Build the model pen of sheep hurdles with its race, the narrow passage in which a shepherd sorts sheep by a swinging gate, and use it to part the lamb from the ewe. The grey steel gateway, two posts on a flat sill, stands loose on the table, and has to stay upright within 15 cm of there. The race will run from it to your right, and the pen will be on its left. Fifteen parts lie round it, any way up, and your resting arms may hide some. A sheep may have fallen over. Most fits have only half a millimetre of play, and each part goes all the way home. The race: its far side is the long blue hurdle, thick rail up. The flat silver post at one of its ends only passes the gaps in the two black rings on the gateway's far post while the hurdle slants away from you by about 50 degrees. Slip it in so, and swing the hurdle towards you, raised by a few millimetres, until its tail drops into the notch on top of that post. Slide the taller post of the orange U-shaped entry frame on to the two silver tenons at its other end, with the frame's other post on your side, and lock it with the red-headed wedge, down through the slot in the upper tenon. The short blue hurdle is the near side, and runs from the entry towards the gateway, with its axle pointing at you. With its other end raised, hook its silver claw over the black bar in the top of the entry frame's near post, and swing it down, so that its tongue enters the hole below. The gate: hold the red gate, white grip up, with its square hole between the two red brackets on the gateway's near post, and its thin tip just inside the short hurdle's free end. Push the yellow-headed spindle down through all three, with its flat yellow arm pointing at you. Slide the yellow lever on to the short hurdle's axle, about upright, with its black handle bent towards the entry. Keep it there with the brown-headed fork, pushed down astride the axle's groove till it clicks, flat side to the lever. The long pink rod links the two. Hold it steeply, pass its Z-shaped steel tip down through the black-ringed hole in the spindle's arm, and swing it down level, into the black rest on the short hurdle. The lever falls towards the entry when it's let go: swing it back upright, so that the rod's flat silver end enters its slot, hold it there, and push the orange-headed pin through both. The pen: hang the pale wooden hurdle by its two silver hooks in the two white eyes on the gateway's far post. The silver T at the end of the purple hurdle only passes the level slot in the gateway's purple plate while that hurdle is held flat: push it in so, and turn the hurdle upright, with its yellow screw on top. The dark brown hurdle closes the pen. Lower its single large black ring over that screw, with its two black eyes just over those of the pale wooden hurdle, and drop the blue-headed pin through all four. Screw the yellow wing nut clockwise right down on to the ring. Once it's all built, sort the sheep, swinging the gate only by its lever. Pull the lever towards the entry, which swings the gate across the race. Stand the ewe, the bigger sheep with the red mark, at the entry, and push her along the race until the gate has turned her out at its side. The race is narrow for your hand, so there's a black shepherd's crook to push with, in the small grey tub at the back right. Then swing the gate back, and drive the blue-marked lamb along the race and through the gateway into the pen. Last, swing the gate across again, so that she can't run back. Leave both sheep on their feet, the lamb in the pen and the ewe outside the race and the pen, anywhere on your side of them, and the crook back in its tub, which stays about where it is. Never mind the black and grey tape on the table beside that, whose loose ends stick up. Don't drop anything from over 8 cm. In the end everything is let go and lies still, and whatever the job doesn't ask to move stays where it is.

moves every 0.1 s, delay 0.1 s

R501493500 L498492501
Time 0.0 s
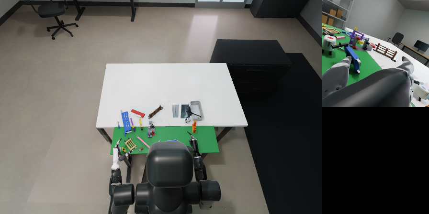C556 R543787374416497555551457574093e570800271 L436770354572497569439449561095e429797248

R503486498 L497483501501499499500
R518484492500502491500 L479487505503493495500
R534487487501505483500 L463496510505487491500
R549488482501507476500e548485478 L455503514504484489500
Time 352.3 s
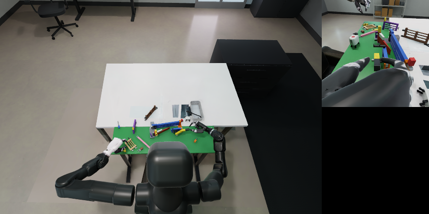C556 R555779392405531491490498599022e598780313 L435784360557579522531454584027e373732285

L533511507495518518500
L534511507495518519500
L535511508495519519500
L535509508496518516500
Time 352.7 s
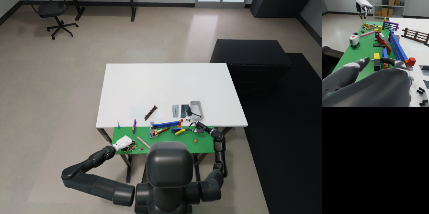C556 R555779392405531491490498599022e598780313 L444791360539592502557474578027e375735296

L534508508496517515500
L527507507497514513500
L524505507498512510500e520508532
L516507505499507505500e514510518
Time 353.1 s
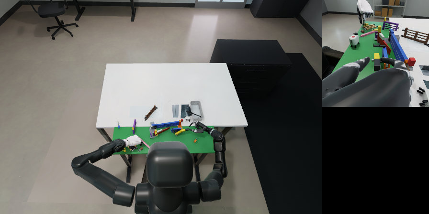C556 R555779392405531491490498599022e598780313 L456797361515598487578497563027e383738312

L510511502500503501500
L505509499
L501505498
hold
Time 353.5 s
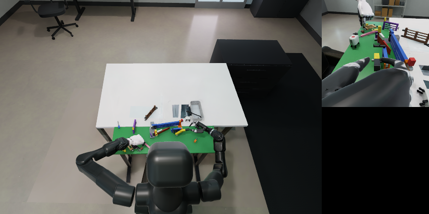C556 R555779392405531491490498599022e598780313 L459800362511598486580500560027e386741316

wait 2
L500504500
L500507499
L501507498
L501508498
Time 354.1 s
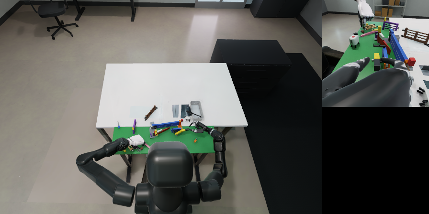C556 R555779392405531491490498599022e598780313 L459801362511598487580499560027e386741316

L501508499
L500507499
L501507498
L501507499
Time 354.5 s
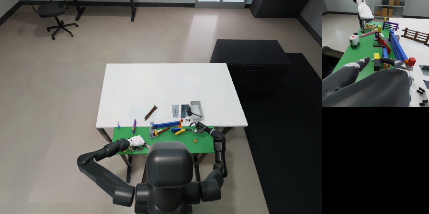C556 R555779392405531491490498599022e598780313 L460803362511598486580499560027e386743316

L501507498
L500507498499501500500
L500508499
L500507499
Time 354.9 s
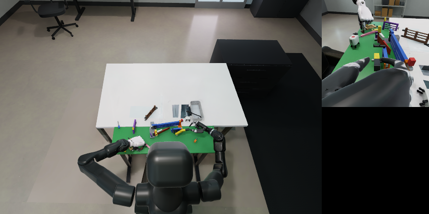C556 R555779392405531491490498599022e598780313 L460806361511598486580500560027e387744316

L501506499
L501506499
L500505499
L500505499
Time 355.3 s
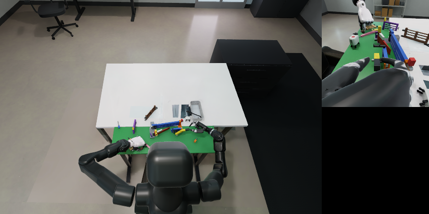C556 R555779392405531491490498599022e598780313 L460807361511598486580500560027e387745316

L500503499
L500503499
L499503499
L499503499
L499503499
L499503499
L499503499
L500500500
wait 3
L500499500
L500498499
L500498500500500500470
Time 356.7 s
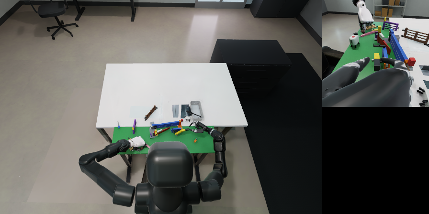C556 R555779392405531491490498599022e598780313 L460808362511598486581499559027e388746317

L500499500500500500470
L500499500500500500485
L500499500500500500485
L500499500500500500485
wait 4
L499491501
L500482501
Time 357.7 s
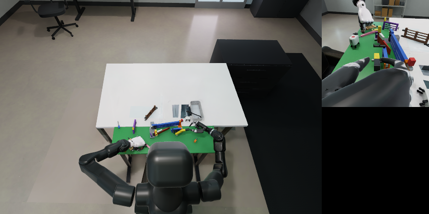C556 R555779392405531491490498599022e598780313 L460808361511598485581500559021e388745317

L509469504502499499490
L517461506502498499490
L534458508503499499490
L545458510503499499490
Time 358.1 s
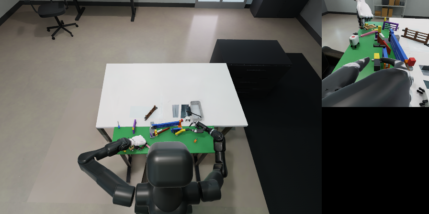C556 R555779392405531491490498599022e598780313 L463799361510598483579502562021e388742319

L551467508503500498490
L548475507503501498490e531511529
L538483504e527514521
L537488504502500497490
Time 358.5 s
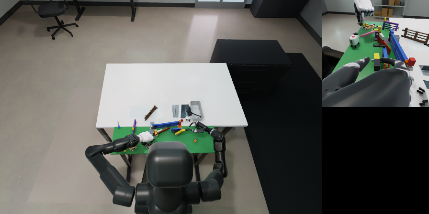C556 R555779392405531491490498599023e598780313 L477789364510598485577502564021e396742329

L536492505
L544498501499498496490
L547504498498498497490e559558503
L550503497497498495490
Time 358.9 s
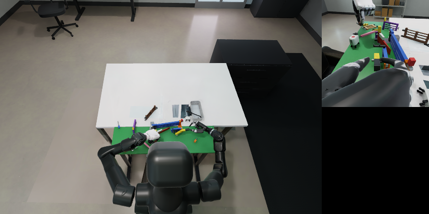C556 R555779392405531491490498599023e598780313 L489786367508599489575501566021e412759333

L548506497498500496490
L545508501499499496490
L543511502
L532508499
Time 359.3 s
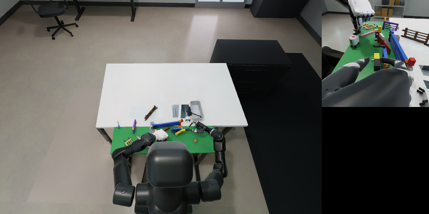C556 R555779392405531491490498599023e598780313 L505788368512599488574500568021e430771334

L529512499500500499490
L528517503e531519490
L528519501500499499490e533521487
L521512497
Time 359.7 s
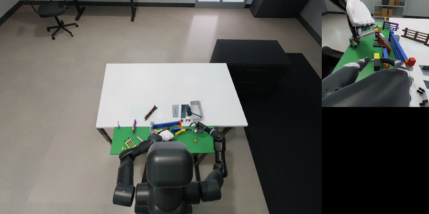C556 R555779392405531491490498599023e598780313 L515794369511599488573500568021e441776333

L515511498
L511511502
L509512502501498500490e516514486
L509511501e517515485
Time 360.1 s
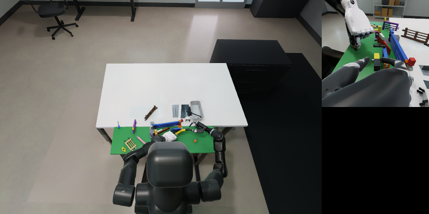C556 R555779392405531491490498599023e598780313 L520799369512599488572500569021e447780330

L510509497
L505508499
L502507502
L500507502e506509490
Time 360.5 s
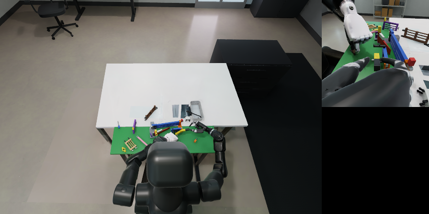C556 R555779392405531491490498599023e598780313 L523802368512598487572501569021e451783327

L500507502e507510488
L502506500
L501504500
L500500501
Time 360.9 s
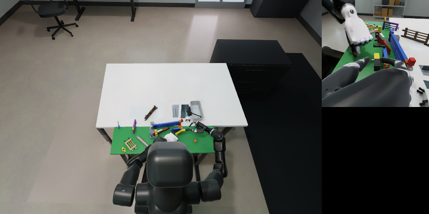C556 R555779392405531491490498599023e598780313 L523805368512598487572500569021e453786324

L500499502
L500499502
hold
hold
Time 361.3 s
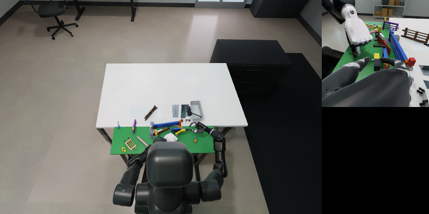C556 R555779392405531491490498599023e598780313 L523805369512598487572500569021e453786324

hold
L501502501500499499490
L501505501
L500506500
L499505499
L499504499e505504494
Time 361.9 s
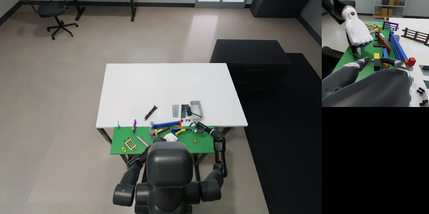C556 R555779392405531491490498599023e598780313 L523806369514598488571499570021e453787323

L499504500e506504494
L501504499
L500504498
L499503499
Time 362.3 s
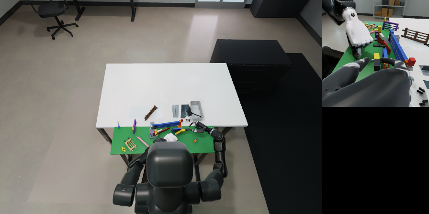C556 R555779392405531491490498599023e598780313 L523808369514598488571499570021e454788321

L499503500
L499504500
L499503500
L499503499
